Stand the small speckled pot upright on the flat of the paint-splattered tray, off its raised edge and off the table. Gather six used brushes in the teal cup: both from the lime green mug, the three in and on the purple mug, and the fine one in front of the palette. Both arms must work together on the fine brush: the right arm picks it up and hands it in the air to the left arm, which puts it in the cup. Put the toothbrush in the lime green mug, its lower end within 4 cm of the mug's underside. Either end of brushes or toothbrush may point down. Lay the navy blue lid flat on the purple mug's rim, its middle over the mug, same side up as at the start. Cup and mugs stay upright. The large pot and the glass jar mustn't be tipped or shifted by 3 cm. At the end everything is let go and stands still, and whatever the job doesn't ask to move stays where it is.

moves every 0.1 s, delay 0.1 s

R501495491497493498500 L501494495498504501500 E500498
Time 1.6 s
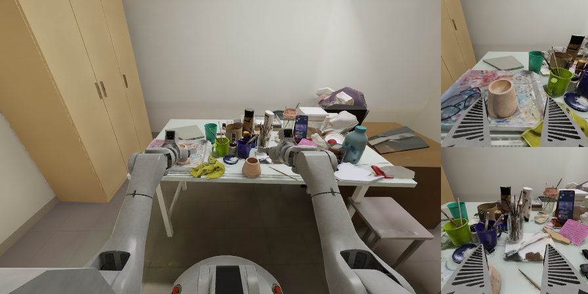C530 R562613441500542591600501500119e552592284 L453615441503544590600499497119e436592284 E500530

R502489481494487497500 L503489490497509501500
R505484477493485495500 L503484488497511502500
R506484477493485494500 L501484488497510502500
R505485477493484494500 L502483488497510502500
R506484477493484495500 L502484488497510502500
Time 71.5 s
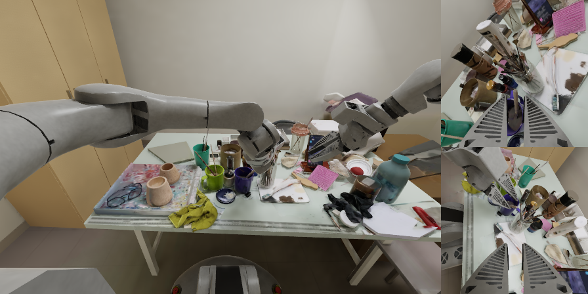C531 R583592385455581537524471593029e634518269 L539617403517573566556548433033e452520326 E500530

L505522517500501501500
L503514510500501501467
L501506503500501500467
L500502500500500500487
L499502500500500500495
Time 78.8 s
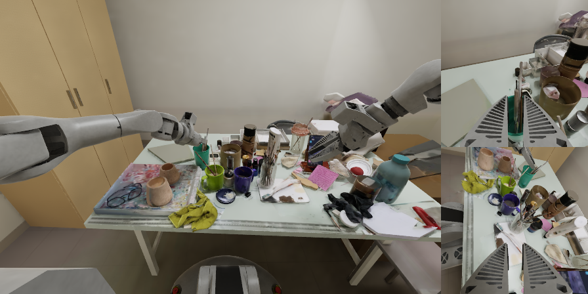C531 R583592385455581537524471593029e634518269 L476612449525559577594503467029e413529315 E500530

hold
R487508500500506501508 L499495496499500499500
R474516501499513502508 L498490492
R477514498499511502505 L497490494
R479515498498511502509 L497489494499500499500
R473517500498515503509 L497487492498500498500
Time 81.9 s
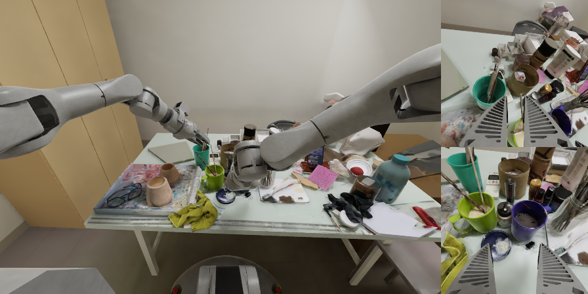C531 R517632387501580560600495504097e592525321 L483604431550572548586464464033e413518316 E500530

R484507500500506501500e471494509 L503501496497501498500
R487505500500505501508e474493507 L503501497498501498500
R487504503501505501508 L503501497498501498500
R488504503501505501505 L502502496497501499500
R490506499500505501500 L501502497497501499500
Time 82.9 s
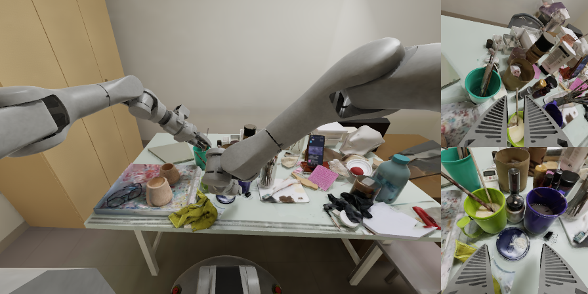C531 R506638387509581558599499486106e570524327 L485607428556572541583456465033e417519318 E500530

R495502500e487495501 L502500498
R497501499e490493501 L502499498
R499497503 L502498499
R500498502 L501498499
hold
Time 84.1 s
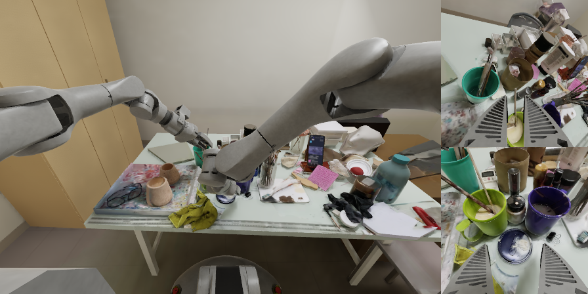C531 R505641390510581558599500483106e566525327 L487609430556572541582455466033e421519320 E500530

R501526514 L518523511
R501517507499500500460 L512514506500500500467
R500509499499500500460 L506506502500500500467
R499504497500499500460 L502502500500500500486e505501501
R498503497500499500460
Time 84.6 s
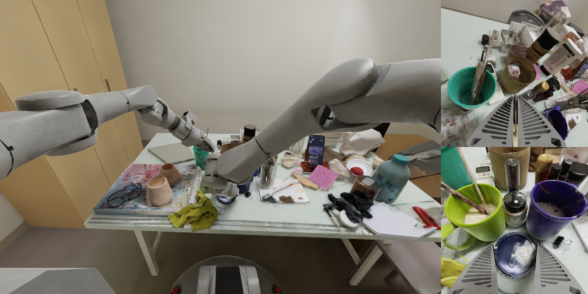C531 R506647394510581558599500483083e566530326 L491614432557572540582455466004e429521323 E500530

R499503497499499500460
R499503497499499500460
R499497492499497500490 L497486503
R499491488499495500490 L494472506501500501497
R500490490500495500490 L495471506
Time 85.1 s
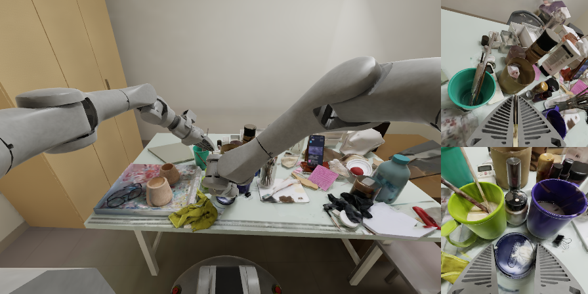C531 R506646391508582557599500486083e567528326 L491610433556572540582455466004e429519323 E500530

R500488494501495500490 L496470504503501502497
R500487493500495500490 L495466504504501503497
R500486493500495500490 L496463503504500503497
R500490496501496500490 L497474502e489494495
R500492496501496500490 L498479501502501501497e491497496
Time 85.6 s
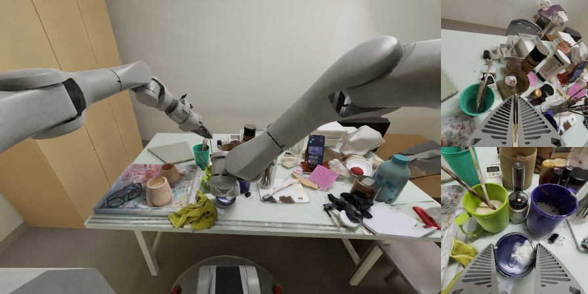C531 R506642388504582558600500493083e571522326 L489595435554572544584460463004e426512321 E500530

R500492496500497500490 L497488498501501502497
R500491496500497500490e501487499 L499487499502500502497
R499493496e499488499 L498486500
R499494497500498500490 L499488499501500501497
R499495498 L499489500
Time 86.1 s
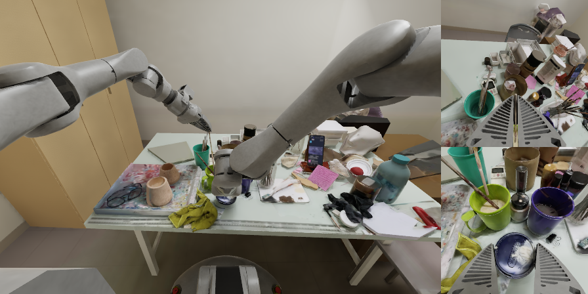C531 R506639386501582558600500498083e572518326 L488588435552572546585463461004e423511320 E500530

R501497498500499500490 L501490500501501500497
R501497498 L501492500
R500497498500498500490 L500493500501500501497
R500497498 L499493500
R500497499 L500493499
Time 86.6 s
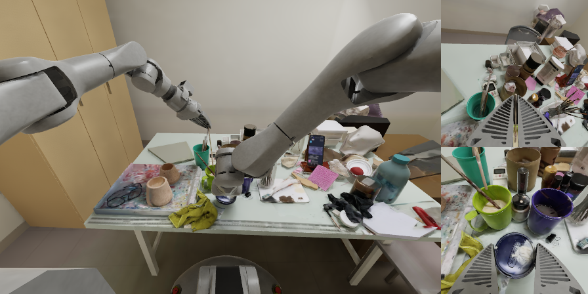C531 R506637385500582558600500500083e573516326 L488584435551572547585465461004e422509319 E500530

R500498499 L501496499
L501498500
hold
hold
hold
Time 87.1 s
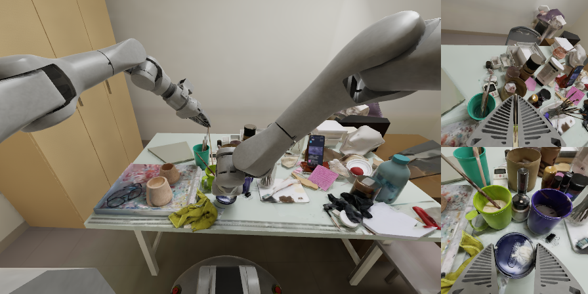C531 R506637385500582558600500500083e574515326 L488583436551572547585466461004e422508319 E500530

hold
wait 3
R507484497500496499490 L493481511504499502497
R514469495500492499490 L486462522507497505497
R516461499501491500490 L482452530509495506497
R517461502501491501490 L483452530509495507497
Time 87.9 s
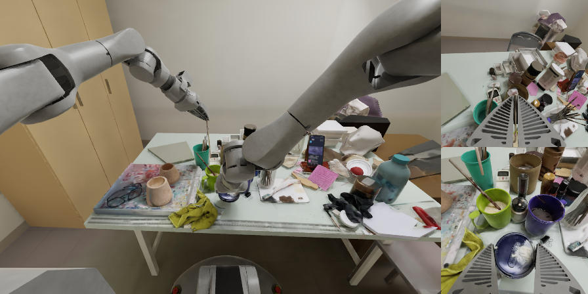C531 R510628383495582557600499510083e581506323 L484572442546570554588472461004e424504319 E500530

R517467507501491501490 L483466529509495507497
R517471512501491501490 L486477527509495507497
R516478519501491500490 L486502523508495506497
R515483524500491500490 L489519519508496506497
R513490527500492500490 L491534512505497504497
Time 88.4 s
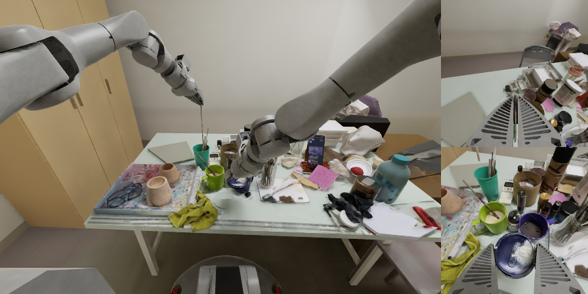C531 R517618387486582556597500525083e592495316 L478564453535567566593486465004e426501319 E500530

R512496525501494500490e512504495 L494538507503498502497
R511500523501495500490e509508498 L494539506502498502497
R509506520499496501490 L495540504
R509510520499496500490 L496540502e494527501
R508511518500496500490 L496537501e495526500
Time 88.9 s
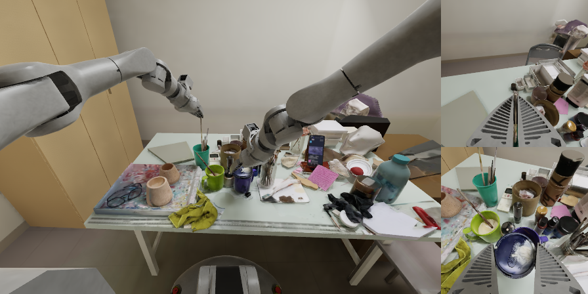C531 R522616399480581555593500536083e597495314 L477581456531565569594490467004e423512320 E500530

R505508511 L498530498
R503508507499499500490 L501523499
R502509506499498500490 L500518502
R502510506 L499519501
R502509504 L498516501
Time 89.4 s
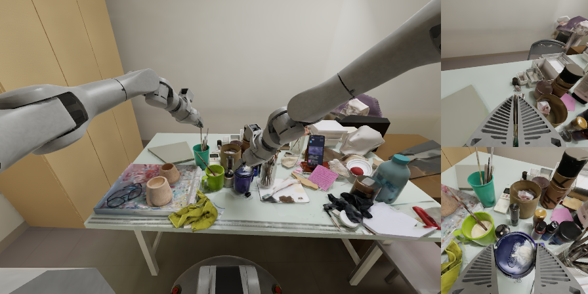C531 R524620404477581553592500540083e597498315 L476594456531565569594490467004e422520320 E500530

R501507503500499500490 L498513501
R501506503 L498510501
R501504503 L499509501
R501504502 L498508501
R501505502 L498508501
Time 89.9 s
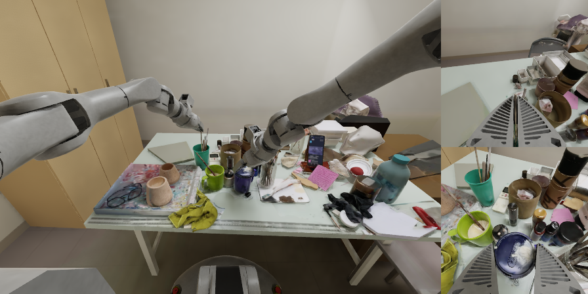C531 R525622406477581553591500540083e596500316 L476599456531565569594490467004e422522320 E500530

R500505502500499500490 L498507501
R500504502 L498507501
R500503501 L499504501
R500502500 L499502501
hold
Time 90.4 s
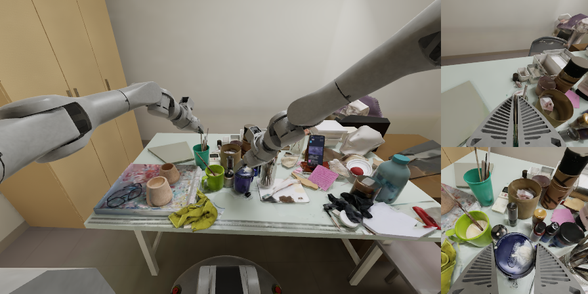C531 R525623407476581553591499541083e596501316 L476601456531565569594490467004e423524320 E500530

L498500501
L498500501
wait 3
R500500500500500500522 L499500501501499500527
R500500500500500500522 L499500501501499500527
R500500500500500500520 L500500499500500499520
hold
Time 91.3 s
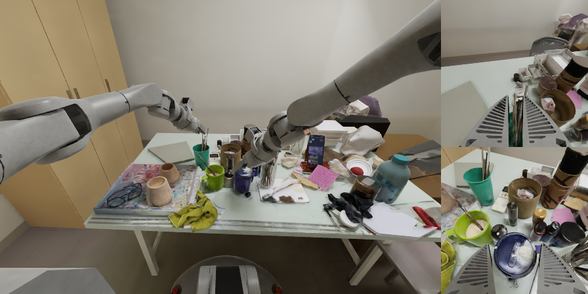C531 R525623407476581553591500541102e596501316 L476602456530565570594491468029e422524320 E500530

hold
hold
hold
R502488493500498499500 L499496495
R505475486499497498500 L496493491500500499500
R504467484499494497495 L492493488500500499500
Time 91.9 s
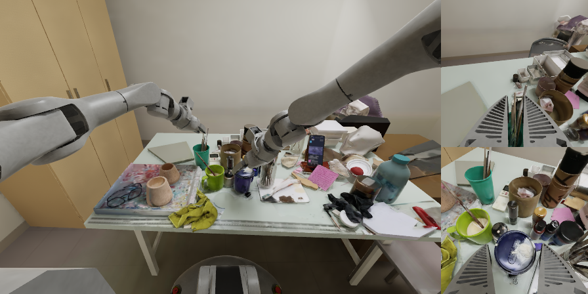C531 R526620404477582552590498543102e597498315 L476600455531564570594490467029e419524319 E500530

R503467484499492496495 L491494487500500498500
R502469483499489494490 L491494486
R500471482499486492493e501478488 L489496486500500498500
R500472481498485491489e498479490 L489497484500500496500
R498472480497484491493 L488498484500499495500
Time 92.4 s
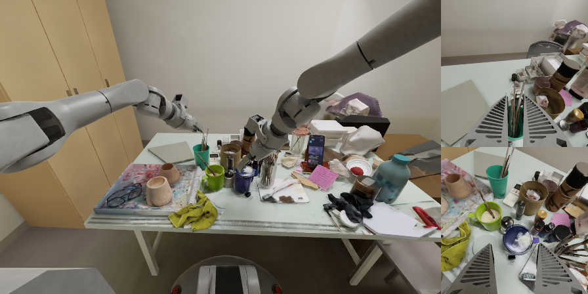C531 R528609395477586545580491559088e598487309 L473596449534562570593486467029e410525314 E500530

R498472482498484491489 L487499484500499496500
R498471483499484491493 L488499484500500496500
R499475483498484491489 L487500483500500495500
R501480483498484491493 L487502481500500493500
R505489485498484491489 L486503480500500493500
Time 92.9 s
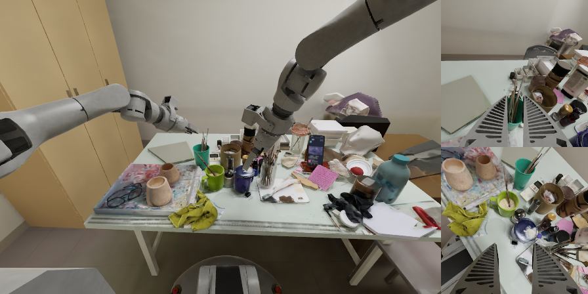C531 R529598384481593532556483581068e594477305 L468594440541558571591476467029e399528304 E500530

R507495485498484491493 L486504480500499493500
R511505485498484491489e499500500 L488504480500499493505e482511476
R515512485497484491492e502503502 L489506480500500492505e484510477
R514518485496484491490 L492513479500500492500
R514520487497484491494 L492512481500500493500
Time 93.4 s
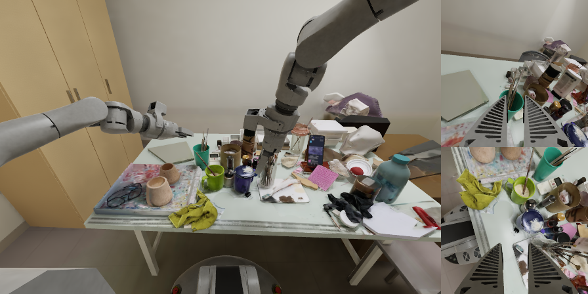C531 R537601378489596524527480594049e591475305 L463595430548551571587465467033e391531293 E500530

R512523492497484492493 L493509482500500493500
R509524497496484492500 L493508482500500493500
R506525503496484492500 L498510484500500492500
R504527507497484492500 L502513485500500492500
R504528509497484491500 L504514486500500493500
